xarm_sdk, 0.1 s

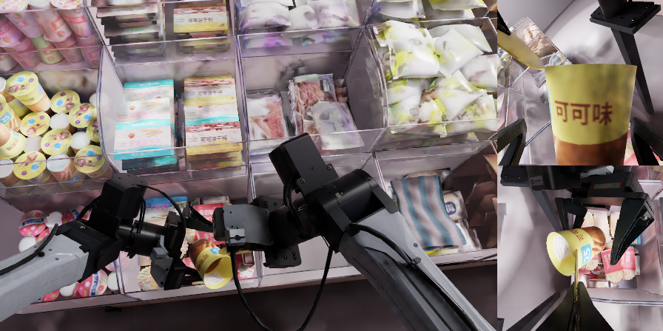R 207 -83 375, -5 61 -79, 100 7 -1, 1. L 218 -17 292, -20 -90 -38, -74 39 -54, 94. Camera 77 -74 945, 43 -4 -90, -7 -100 1
right.set_servo_cartesian([206.6, -82.8, 375.2, -179.3, -37.9, 93.7])
right.set_gripper_position(12)
left.set_servo_cartesian([218.3, -17.2, 291.9, -125.3, -48.5, -164.3])
left.set_gripper_position(812)

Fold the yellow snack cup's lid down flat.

right.set_servo_cartesian([206.6, -83.0, 378.1, -180.3, -38.3, 93.8])
right.set_gripper_position(0)
left.set_servo_cartesian([218.2, -17.1, 291.7, -125.5, -48.6, -164.2])
left.set_gripper_position(817)
